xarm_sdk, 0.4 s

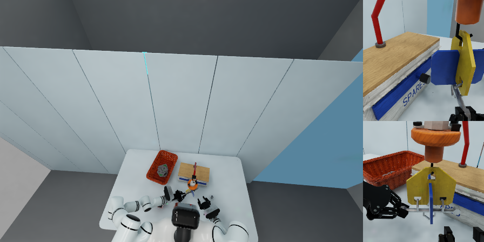R 247 -145 137, 76 38 -52, 44 -90 -1, 38. L 285 -11 93, 36 -77 -52, -90 -43 1, 10. Camera -67 14 1340, 68 2 -73, 5 -100 2
right.set_servo_cartesian([246.7, -144.6, 137.4, -179.0, -58.5, 25.1])
right.set_gripper_position(518)
left.set_servo_cartesian([284.7, -11.5, 93.1, 179.2, -58.4, -63.9])
left.set_gripper_position(136)

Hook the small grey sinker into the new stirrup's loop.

right.set_servo_cartesian([249.0, -206.8, 110.6, -180.1, -58.4, 26.7])
right.set_gripper_position(525)
left.set_servo_cartesian([284.6, -11.3, 92.9, 179.2, -58.4, -63.9])
left.set_gripper_position(0)
